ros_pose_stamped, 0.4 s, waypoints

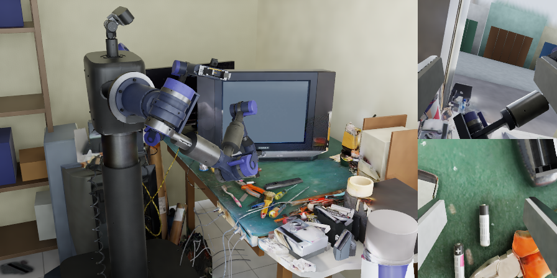R 528 -55 61, 33 -5 -94, -17 -99 0, 56. L 337 -94 525, 0 -99 14, -96 4 26, 64. Camera -344 -1654 876, 35 87 -34, 93 -38 0
right_pose: {position: {x: 0.5275, y: -0.0552, z: 0.0606}, orientation: {x: 0.982, y: -0.082, z: 0.168, w: 0.012}}
right_gripper: {position: 0.0563}
left_pose: {position: {x: 0.3372, y: -0.0938, z: 0.5249}, orientation: {x: 0.520, y: -0.398, z: 0.457, w: 0.601}}
left_gripper: {position: 0.0639}

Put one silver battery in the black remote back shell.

right_pose: {position: {x: 0.4983, y: -0.0478, z: 0.0504}, orientation: {x: 0.982, y: -0.075, z: 0.171, w: 0.011}}
right_gripper: {position: 0.0553}
left_pose: {position: {x: 0.3356, y: -0.0948, z: 0.5278}, orientation: {x: 0.520, y: -0.397, z: 0.457, w: 0.602}}
left_gripper: {position: 0.0637}
